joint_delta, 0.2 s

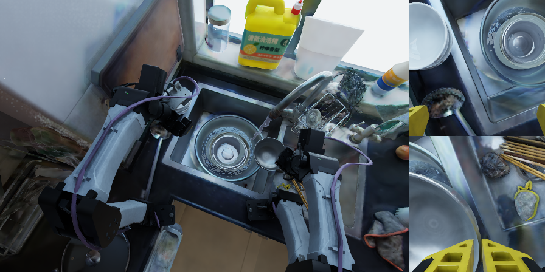R joints -18 47 31 -59 0 27, 147 -277 264, 25 -7 -97, -70 -71 -12, 6. L joints -17 84 75 -59 12 26, 306 102 373, 28 -30 -91, -71 -70 1, 94. Camera -6 16 969, 37 -1 -93, -6 -100 -1

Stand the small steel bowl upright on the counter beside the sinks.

R347519535450448303494 L500500500500500500501
